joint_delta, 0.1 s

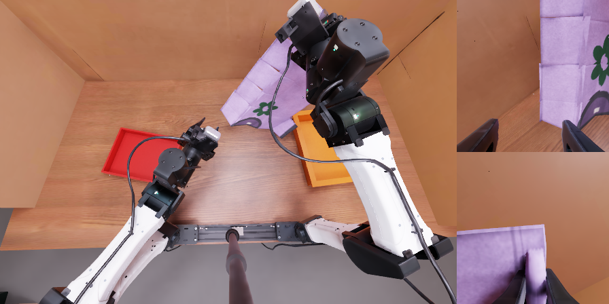R joints 22 86 101 -15 31 -57, 444 -171 532, 99 -17 1, -10 -54 84, 11. L joints -29 55 37 10 -4 24, 318 85 308, 90 -42 -14, -44 -80 -42, 45. Camera 63 32 796, 33 -1 -94, -2 -100 0

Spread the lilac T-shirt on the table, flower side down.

R500500500500500500489 L499534518514504497500
